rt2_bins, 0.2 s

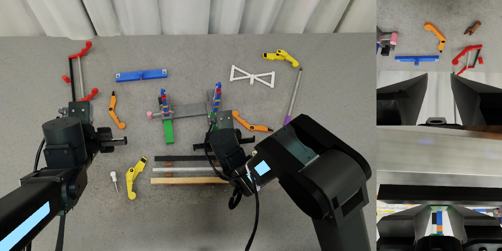R 424 -83 17, 76 3 -65, -3 100 1, 24. L 398 238 152, 69 -2 -73, 2 100 0, 30. Camera 148 36 761, 37 -4 -93, -9 -100 0

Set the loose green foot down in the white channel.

0 130 128 131 129 124 127 142 128 128 128 128 128 128 168
